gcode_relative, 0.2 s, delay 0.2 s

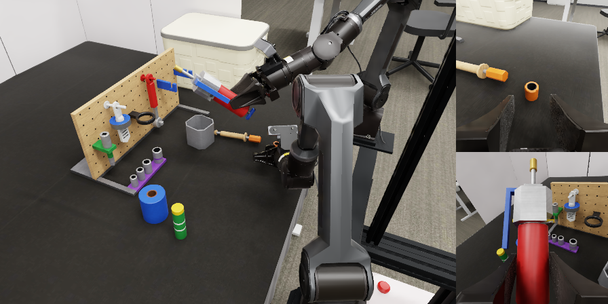R 283 8 250, 71 60 -36, 56 -80 -23, 38. L 193 -124 36, 37 -83 -41, -91 -41 1, 43. Camera 50 620 639, 29 -71 -64, -93 -38 1

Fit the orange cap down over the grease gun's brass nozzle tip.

T1 G91 G1 X0.0 Y0.0 Z0.0 A0.0 B0.0 C0.0 S0.0
T2 G91 G1 X3.4 Y-7.7 Z-5.0 A0.0 B0.0 C0.0 S43.1
